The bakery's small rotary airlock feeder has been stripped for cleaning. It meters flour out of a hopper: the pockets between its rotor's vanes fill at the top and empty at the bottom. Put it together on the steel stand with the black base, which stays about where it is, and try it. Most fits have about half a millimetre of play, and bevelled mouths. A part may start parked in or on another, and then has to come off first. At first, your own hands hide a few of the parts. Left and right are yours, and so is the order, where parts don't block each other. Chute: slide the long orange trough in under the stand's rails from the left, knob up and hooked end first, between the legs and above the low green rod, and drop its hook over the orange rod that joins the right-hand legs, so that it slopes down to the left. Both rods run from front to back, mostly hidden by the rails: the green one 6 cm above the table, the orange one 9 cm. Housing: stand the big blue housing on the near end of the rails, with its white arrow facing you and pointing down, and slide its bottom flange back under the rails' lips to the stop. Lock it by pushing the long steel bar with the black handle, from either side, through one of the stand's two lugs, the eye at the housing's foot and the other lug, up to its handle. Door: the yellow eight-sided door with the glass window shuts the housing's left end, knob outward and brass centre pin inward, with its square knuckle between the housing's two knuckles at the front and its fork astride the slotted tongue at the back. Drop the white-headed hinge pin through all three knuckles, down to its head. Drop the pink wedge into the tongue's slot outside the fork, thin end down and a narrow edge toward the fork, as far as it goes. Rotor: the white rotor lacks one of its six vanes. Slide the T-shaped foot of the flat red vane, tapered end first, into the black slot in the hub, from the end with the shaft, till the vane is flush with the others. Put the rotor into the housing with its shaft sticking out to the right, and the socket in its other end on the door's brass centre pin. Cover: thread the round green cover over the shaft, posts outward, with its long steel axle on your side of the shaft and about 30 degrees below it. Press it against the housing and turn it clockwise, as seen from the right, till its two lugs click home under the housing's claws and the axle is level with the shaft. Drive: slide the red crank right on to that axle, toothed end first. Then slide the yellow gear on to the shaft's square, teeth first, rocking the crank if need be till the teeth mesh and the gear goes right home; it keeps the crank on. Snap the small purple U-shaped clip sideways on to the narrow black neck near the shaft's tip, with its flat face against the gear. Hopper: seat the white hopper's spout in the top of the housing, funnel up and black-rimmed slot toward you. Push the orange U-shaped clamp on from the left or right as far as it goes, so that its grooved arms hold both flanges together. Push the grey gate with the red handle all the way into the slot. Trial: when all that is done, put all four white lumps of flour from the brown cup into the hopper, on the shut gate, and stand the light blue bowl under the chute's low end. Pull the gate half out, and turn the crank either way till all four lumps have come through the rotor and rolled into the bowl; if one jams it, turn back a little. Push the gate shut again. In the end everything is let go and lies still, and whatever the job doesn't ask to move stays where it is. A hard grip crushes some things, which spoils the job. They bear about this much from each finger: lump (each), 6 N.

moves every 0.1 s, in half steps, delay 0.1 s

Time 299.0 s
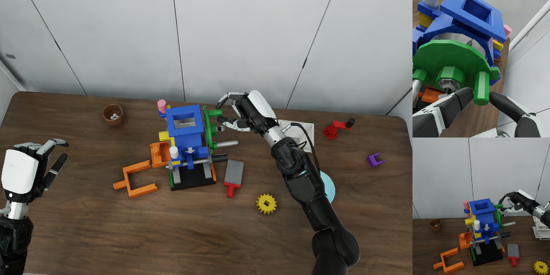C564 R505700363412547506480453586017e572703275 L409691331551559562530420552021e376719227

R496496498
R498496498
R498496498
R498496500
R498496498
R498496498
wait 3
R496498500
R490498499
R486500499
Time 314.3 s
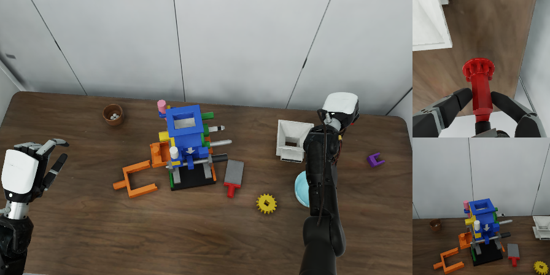C564 R598730374545589499519492598021e566701281 L409691331551559562530420552021e376719227

R481422510519500531490
R468440507515496533490e493498507
R460450505513494535490e486502505
R454460502513492537490
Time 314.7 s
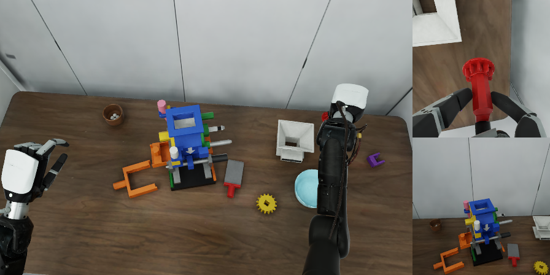C564 R594717375524597508521487597021e568700281 L409691331551559562530420552021e376719227

R446468499513490535490
R445474493511490533490
R447482486509488535490
R444488483509486535490
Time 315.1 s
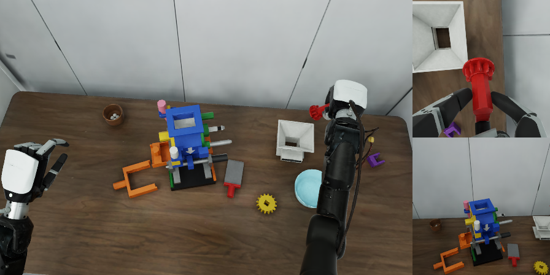C564 R583710374499599517517484597021e566701281 L409691331551559562530420552021e376719227

R444492481509488533490
R442496477507486534490
R438498473507486534490
R439500469507486534490
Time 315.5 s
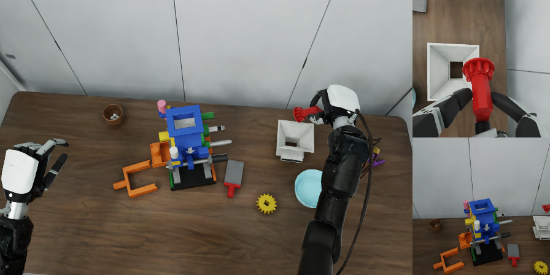C564 R571709370474594520511482598021e564706278 L409691331551559562530420552021e376719227

R439502467507484534490
R439506465505484532490
R439506465505484532490
R437502463505484534490
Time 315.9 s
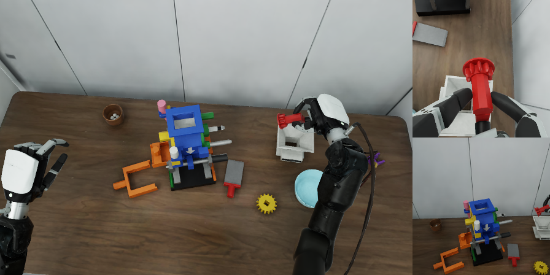C564 R558708364451585520504480598021e561712274 L409691331551559562530420552021e376719227

R439502463505484534490e491532469
R441500463505486534490e495532464
R447502462503488532490
R468504477502492520490
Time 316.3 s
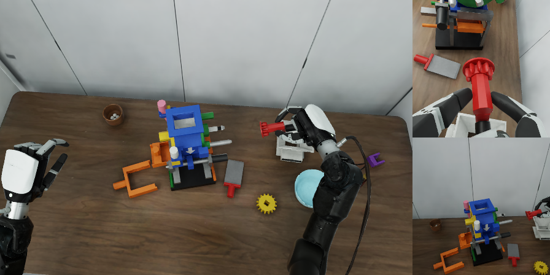C564 R545708356430570515497476597021e558717269 L409691331551559562530420552021e376719227

R470500480504494518490
R468494481504492522490
R466492479504492522490e500516478
R479498486501494514490e512510479
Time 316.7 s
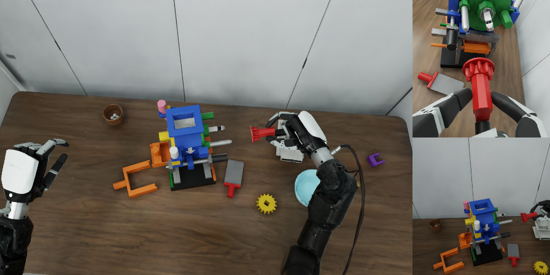C564 R538707352420559512495473596021e555721266 L409691331551559562530420552021e376719227

R487502489501498508490
R491498491501498510490
R487492491503498512490
R489492493503498510490
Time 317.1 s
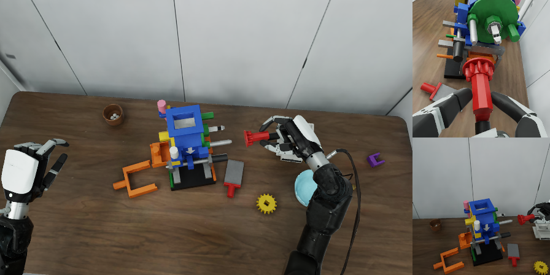C564 R535706349416553509493472596021e556723263 L409691331551559562530420552021e376719227

R487494493503498510490e509506487
R489494493501498510490e511504487
R489500493501498508490
R496498496501500506490
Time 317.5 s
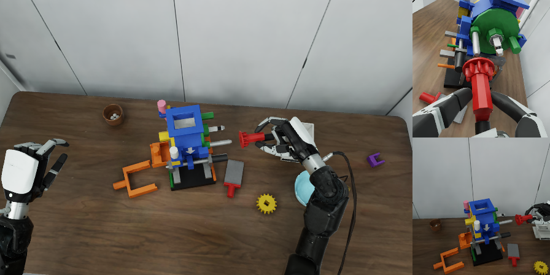C564 R532705348412548508492470595021e555724261 L409691331551559562530420552021e376719227

hold
hold
R500496502
hold
hold
